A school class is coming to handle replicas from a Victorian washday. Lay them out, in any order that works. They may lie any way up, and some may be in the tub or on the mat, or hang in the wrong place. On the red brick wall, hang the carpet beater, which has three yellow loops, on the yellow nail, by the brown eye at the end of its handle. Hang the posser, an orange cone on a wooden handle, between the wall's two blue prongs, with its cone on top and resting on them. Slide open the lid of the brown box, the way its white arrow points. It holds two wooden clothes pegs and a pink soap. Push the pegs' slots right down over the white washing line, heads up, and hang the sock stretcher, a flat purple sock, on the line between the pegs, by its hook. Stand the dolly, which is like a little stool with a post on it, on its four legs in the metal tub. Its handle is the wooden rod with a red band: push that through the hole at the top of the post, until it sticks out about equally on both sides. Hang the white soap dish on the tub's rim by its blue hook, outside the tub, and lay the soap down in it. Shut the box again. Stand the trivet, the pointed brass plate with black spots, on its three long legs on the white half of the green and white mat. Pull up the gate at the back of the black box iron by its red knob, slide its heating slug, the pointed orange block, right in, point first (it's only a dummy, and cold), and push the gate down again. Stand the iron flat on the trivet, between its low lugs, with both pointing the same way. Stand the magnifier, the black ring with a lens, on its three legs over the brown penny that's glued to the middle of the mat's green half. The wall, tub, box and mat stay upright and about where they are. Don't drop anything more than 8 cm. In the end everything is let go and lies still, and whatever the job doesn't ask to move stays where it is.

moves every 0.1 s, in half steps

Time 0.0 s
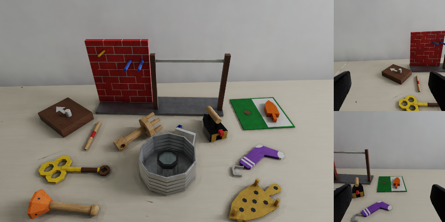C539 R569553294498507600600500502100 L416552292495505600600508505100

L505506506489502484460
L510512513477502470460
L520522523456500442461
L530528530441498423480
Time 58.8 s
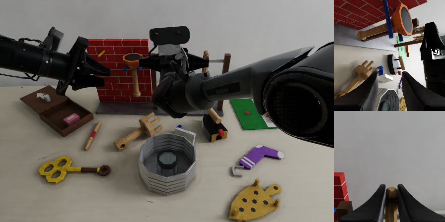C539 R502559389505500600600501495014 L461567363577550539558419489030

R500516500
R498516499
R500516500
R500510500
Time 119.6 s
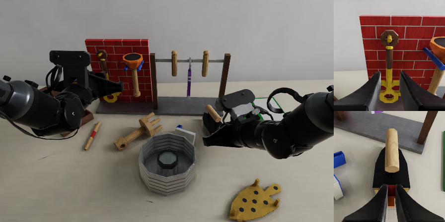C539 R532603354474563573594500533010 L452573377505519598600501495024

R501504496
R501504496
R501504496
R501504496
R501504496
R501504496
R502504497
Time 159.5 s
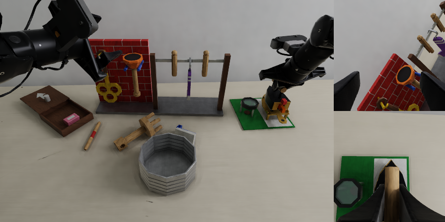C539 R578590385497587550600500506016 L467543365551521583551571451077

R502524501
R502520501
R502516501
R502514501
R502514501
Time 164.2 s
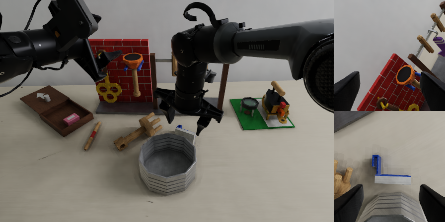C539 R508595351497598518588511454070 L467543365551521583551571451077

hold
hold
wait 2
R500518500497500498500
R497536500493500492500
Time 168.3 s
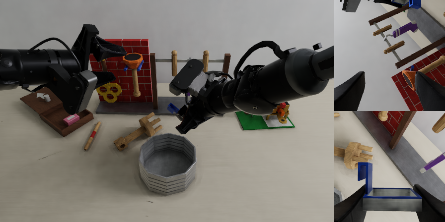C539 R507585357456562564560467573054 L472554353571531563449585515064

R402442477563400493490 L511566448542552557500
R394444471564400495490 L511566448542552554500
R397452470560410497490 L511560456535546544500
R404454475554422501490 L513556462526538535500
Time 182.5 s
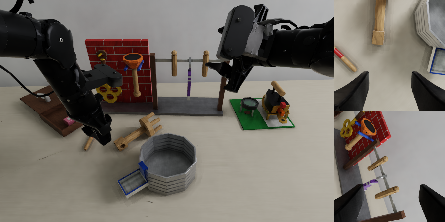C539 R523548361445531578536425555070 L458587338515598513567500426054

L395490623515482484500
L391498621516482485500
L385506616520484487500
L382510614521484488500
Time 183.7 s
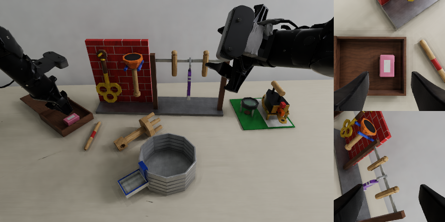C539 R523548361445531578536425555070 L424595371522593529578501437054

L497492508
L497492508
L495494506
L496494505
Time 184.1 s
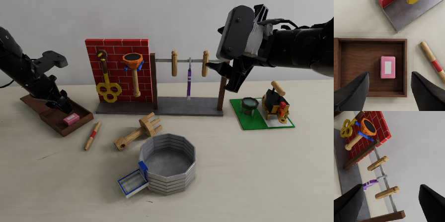C539 R523548361445531578536425555070 L425595371523593530578501437054

L498496503
L499496502
hold
L501514506497500500480
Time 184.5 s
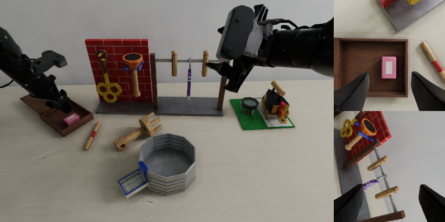C539 R523548361445531578536425555070 L424594372523592531578501437049

L504532511494500501480
L509554514490500500489
L516570512487500500500
L517566508487500500500
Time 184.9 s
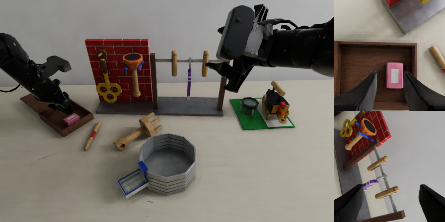C539 R523548361445531578536425555070 L424601376523593529579500438034

L519556502489502502500
L515534496492502501500
L509520494493502502500
L508510493494502501500
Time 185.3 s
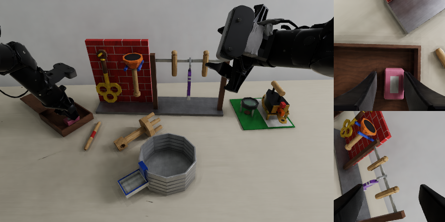C539 R523548361445531578536425555070 L425606376523593527579498438034

L506508492494502501500
L507510490493502502500
L507512490493502502500
L506510492
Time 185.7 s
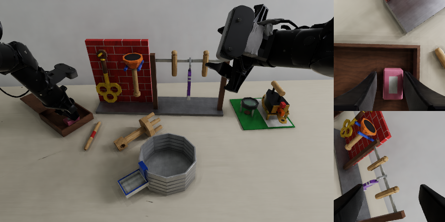C539 R523548361445531578536425555070 L426606376523594526579498438034

L504506495
hold
hold
hold
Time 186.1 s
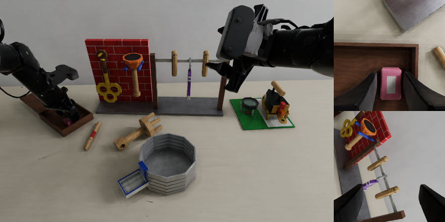C539 R523548361445531578536425555070 L426607375523594524578497438034

L500500500500500500466
L501500498500500500466
L501500498500500500475
L500500500500500500475
L500500500500500500475
L502472497506502499490
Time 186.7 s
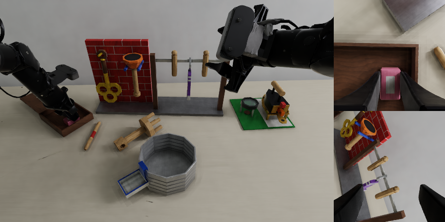C539 R523548361445531578536425555070 L426607375523594524578497438025

L504444495508502499490
L534418468510504500490
L564400445510504500490
L601414416507508500490
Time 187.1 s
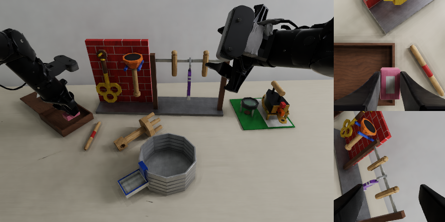C539 R523548361445531578536425555070 L433596368523594526577499436025

L623434400506512499490
L628462386503514500490
L626478379503516500490
L618492376503518500490
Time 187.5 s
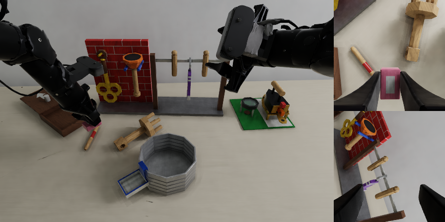C539 R523548361445531578536425555070 L455590348525594523570499429025

L613498373503520500490
L603502377503520500490
L596506382503520500490
L578510406506518499490
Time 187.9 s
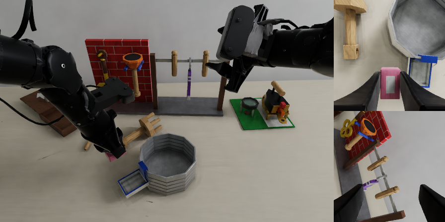C539 R523548361445531578536425555070 L472591326527595518560498420025

L564512425506514499490
L542518457507508498490
L528524476505504496490
L513516492
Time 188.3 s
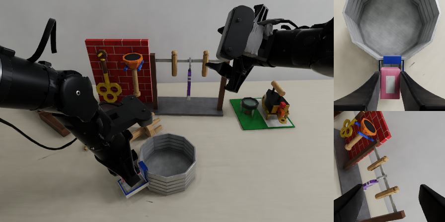C539 R523548361445531578536425555070 L479595318528594518555500416025

L507508500
L503504502
L502504501
hold
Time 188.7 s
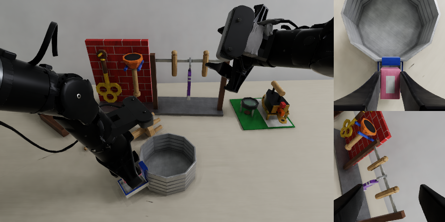C539 R523548361445531578536425555070 L480595318529594519555500417025

L502504501
hold
hold
hold
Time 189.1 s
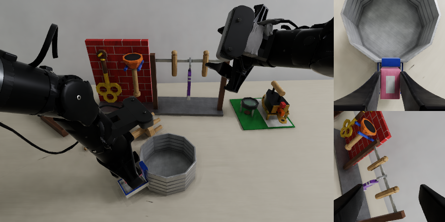C539 R523548361445531578536425555070 L480595318529594519555500417025

hold
hold
L498508499502500501490
L498516499503498502490
L498520499
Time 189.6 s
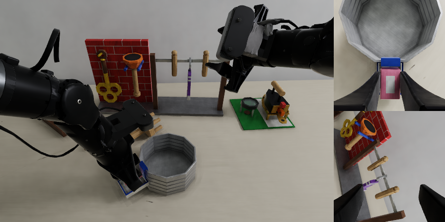C539 R523548361445531578536425555070 L480597317529594520556500417025

L498518499503498502490
L499516502
L499516502
L499516502
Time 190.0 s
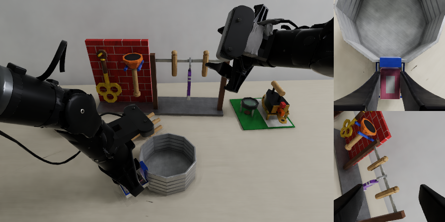C539 R523548361445531578536425555070 L480600317528594521556502417025

L499512502
L500506500
hold
hold
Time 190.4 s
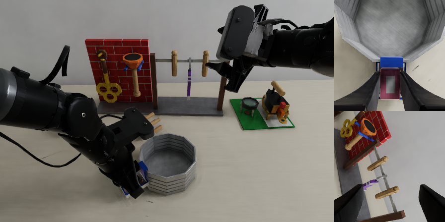C539 R523548361445531578536425555070 L480601317528594521556502417025

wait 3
L500500500500500500514
L500500500500500500513
L500500500500500500511
hold
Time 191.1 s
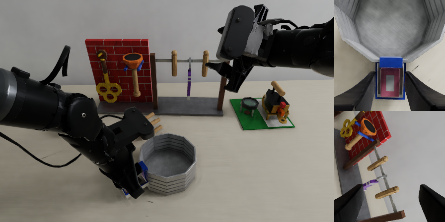C539 R523548361445531578536425555070 L480601317528594521556502417037

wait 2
L494476495
L484452491
L468426513501490498500
L453410539504480498500
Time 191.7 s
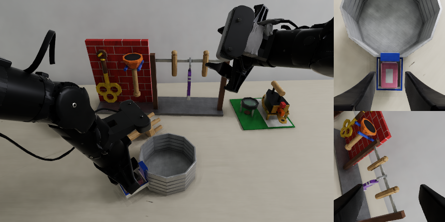C539 R523548361445531578536425555070 L479596316528594521556501417037

L438428596505464496500
L429448634506454495500
L416468652506448495500
L404484651505446496500
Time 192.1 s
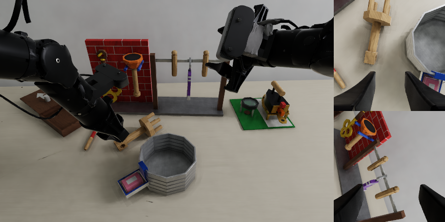C539 R523548361445531578536425555070 L469586335526591531574502432037

L391490641504446498500
L382492637504448498500
L371492625504448498500
L362492616504450498500
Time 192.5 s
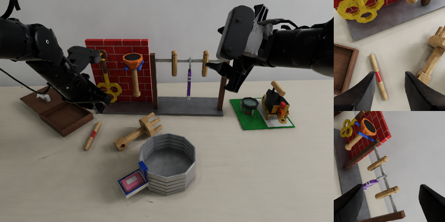C539 R523548361445531578536425555070 L449586361515590541592502461037

L352494604505450496500
L345496596505450496500
L338498586507450498500
L332498576506450499500
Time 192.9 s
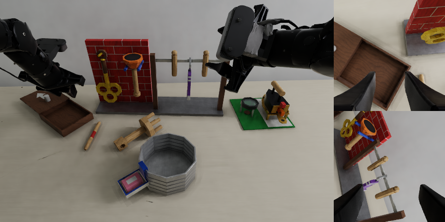C539 R523548361445531578536425555070 L425587378505588547599501488037

L344502560506454499500
L357504550504460498500
L401512535503472500500
L435516526502484501500
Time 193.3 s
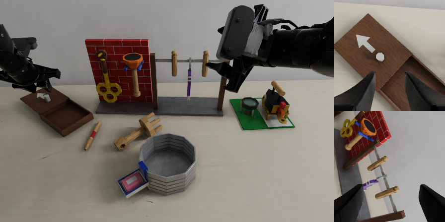C539 R523548361445531578536425555070 L405589386497587550600500507037

L465510514502492501500
L482502507
L488492506
L491488506
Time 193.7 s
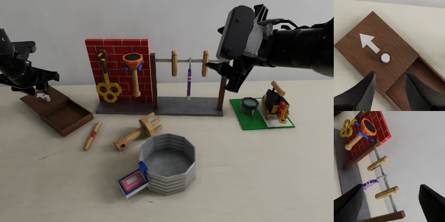C539 R523548361445531578536425555070 L403592387495587549600500509037

L489488504
L489488504
L491488506
L491490506
L493492502
L496498499
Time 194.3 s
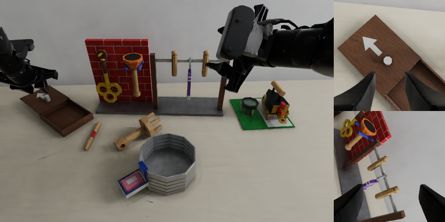C539 R523548361445531578536425555070 L402591387495587550600500510037

hold
hold
hold
L496514509500498500490
L493530520498498499490
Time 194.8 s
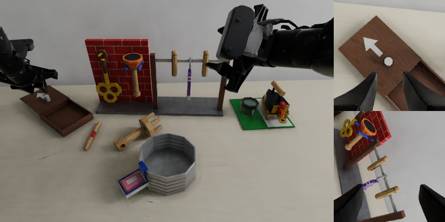C539 R523548361445531578536425555070 L401591388494586550599500510031

L493548530498498499495
L495562534
L500560527
L500550523
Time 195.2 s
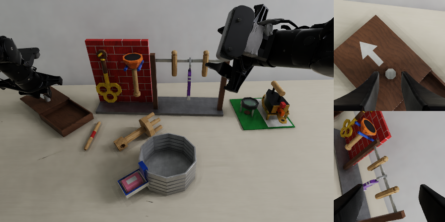C539 R523548361445531578536425555070 L400600393494587549599500511028

L500528513
L502512507
L502504504
L502502504
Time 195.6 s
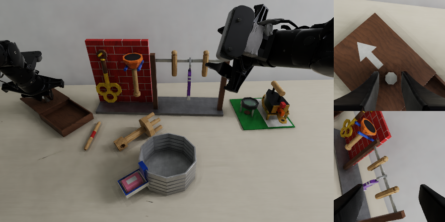C539 R523548361445531578536425555070 L400602394494587549599500511028

L503504502
L503504502
L503506500
L503504500
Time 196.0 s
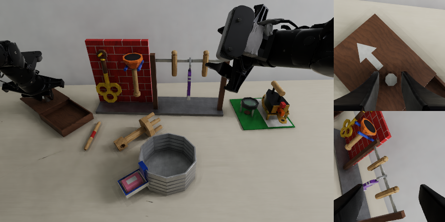C539 R523548361445531578536425555070 L400602394494587549599500511028

hold
hold
L503502500500502500481
L503502500500502500481
L501502498499502502491
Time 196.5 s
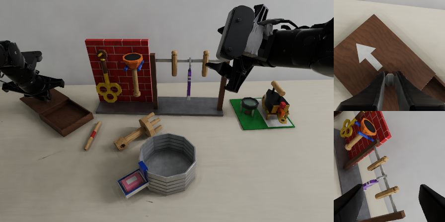C539 R523548361445531578536425555070 L400602394494587549599500511014

hold
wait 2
L518502483500500500505
L536500469
L558502453
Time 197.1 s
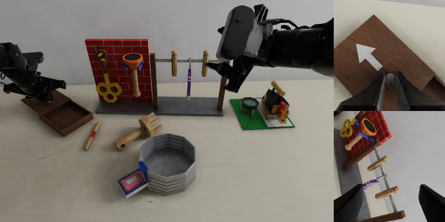C539 R523548361445531578536425555070 L403602392494586550599500511014

L569502445
L575502441
L576502439
L572502441
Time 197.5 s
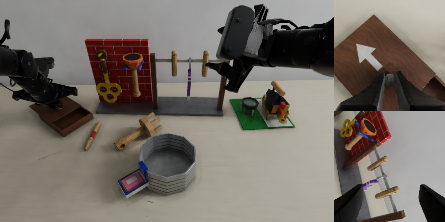C539 R523548361445531578536425555070 L414602383494586550599500511014

L567502445498498499500
L552502457
L540500467
L523500480
